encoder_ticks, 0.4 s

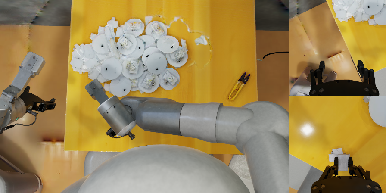R joints 46 -3 -101 -67 119 43 -61, 241 92 31, 0 0 -100, 64 -77 0, 20. L joints 29 49 -7 -123 -33 65 -13, 302 315 173, 36 -15 -92, -40 -91 -1, 69. Camera 124 22 1261, 17 1 -99, 4 -100 0
2570,2009,894,1283,3406,2537,1356,20,2379,2608,1969,648,1674,2792,1896,69

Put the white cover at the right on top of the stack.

2562,1986,882,1322,3388,2543,1380,13,2379,2608,1969,648,1674,2792,1896,69
